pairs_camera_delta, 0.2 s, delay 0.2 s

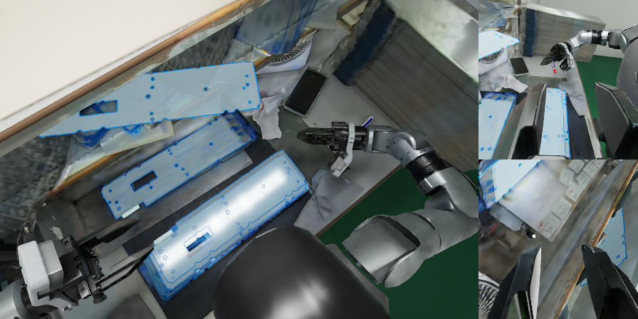R 146 -57 613, -97 -7 23, -24 25 -94, 31. L -134 104 354, 84 -47 29, 55 74 -39, 38. Camera 718, 0 -33 -94

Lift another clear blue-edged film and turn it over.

R: position x=+42 y=+58 z=+62 rotation rx=-22.0 ry=+11.9 rz=+4.6 grip=+1 | L: rotation rx=+0.1 ry=-0.1 rz=+0.0 grip=+1
